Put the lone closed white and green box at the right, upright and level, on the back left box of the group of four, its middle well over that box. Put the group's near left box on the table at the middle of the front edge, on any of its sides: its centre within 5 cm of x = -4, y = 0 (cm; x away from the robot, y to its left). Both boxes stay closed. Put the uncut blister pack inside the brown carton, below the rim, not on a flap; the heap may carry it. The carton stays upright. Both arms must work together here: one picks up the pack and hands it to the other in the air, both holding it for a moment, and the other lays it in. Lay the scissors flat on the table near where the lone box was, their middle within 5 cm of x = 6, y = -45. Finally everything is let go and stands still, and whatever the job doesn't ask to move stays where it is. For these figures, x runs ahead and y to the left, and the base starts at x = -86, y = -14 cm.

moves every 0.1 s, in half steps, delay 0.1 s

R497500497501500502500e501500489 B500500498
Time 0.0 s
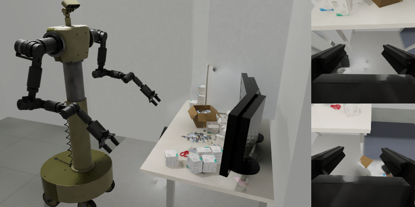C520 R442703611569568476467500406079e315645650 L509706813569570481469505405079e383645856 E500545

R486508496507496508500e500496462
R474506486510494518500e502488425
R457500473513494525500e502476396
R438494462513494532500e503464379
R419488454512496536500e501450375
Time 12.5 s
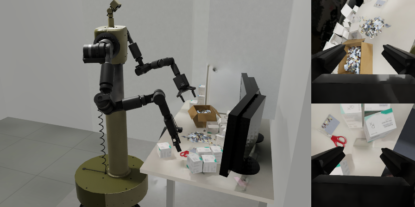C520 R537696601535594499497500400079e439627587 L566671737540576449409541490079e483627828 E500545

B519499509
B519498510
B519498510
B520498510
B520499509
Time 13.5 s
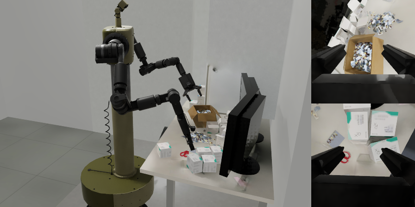C520 R556696605535594501502500400079e459627587 L579671743542576450410541486079e492627829 E500545

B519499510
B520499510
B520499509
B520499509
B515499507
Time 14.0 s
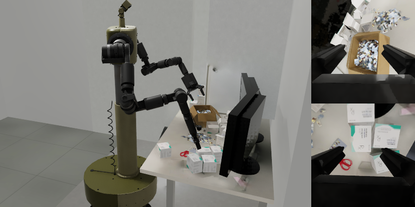C520 R566696608535594501504500400079e467627588 L585671746543576451410541484079e495627830 E500545

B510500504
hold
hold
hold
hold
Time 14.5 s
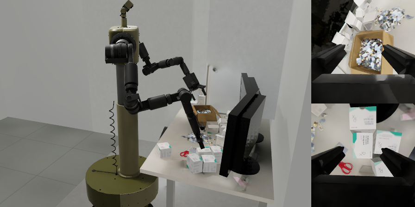C520 R568696609535594502504500400079e470627588 L587671747544576452410541483079e497627831 E500545

hold
R494510500
R488518499
R484522497500498500500
R484522497
R488522497
R492522500500498500500
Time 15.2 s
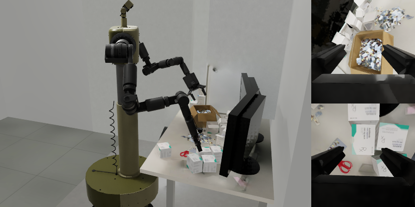C520 R564701608535594502506500400079e467628588 L587671747544576452410541483079e497627831 E500545

R500522500
R504520500
R506518502
R508518500
R506510500502500500495
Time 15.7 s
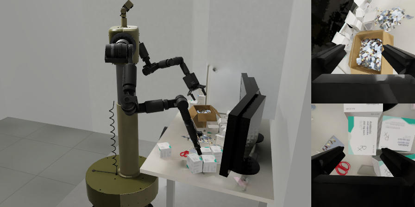C520 R565706608535594502506500400079e466629589 L587671747544576452410541483079e497627831 E500545

R502502500500500500495
R500500500500500500495
R500500498500500500490
R500500500500500500490
R500500500500500500490
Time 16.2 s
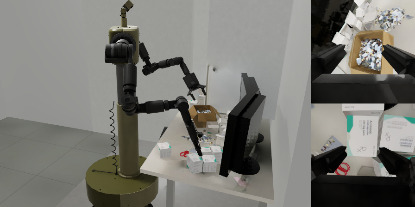C520 R566706608535594502506500400065e467629590 L587671747544576452410541483079e497627831 E500545

R500500500500500500490
R500500502500500500490
R500500500500500500490
R498502500500500500490
R500502500500500500495
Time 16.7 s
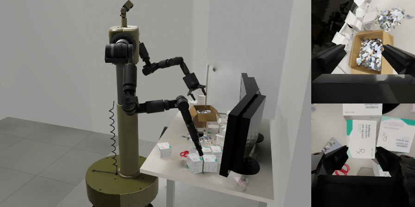C520 R566706608536593502507500400059e467629589 L587671747544576452410541483079e497627831 E500545

R500500500500500500495
R483466517500498500495
R469432533500494500505
R469428559500480500500
R476434579500468500500
